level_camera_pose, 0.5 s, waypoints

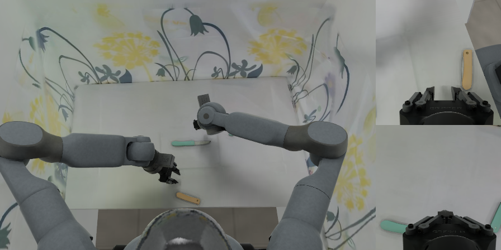R 83 1165 525, -2 95 31, 98 -5 21, 0. L -20 1184 301, 42 90 -7, -21 3 -98, 32. Camera 1237, 2 91 41, 100 -2 0
R521791381498595531598495521000 L495796325542590493479503402032

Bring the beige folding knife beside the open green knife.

R521792385494594532593494537000 L496798316542590490474501403032
